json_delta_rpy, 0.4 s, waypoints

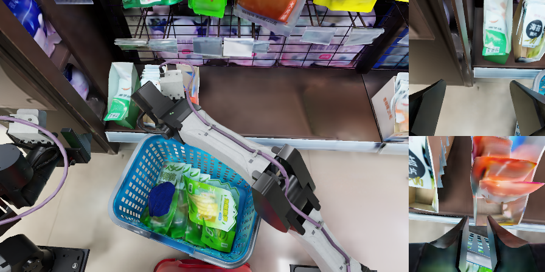R 418 61 89, 73 8 -68, 12 -99 1, 24. L 287 300 192, 96 3 -27, 3 -100 -1, 85. Camera 37 -68 710, 46 6 -89, 7 -100 -3

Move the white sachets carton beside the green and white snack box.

{"right": {"position": {"x": -41.8, "y": -21.6, "z": 76.0}, "rotation": {"roll": 2.2, "pitch": -2.2, "yaw": -0.7}}}
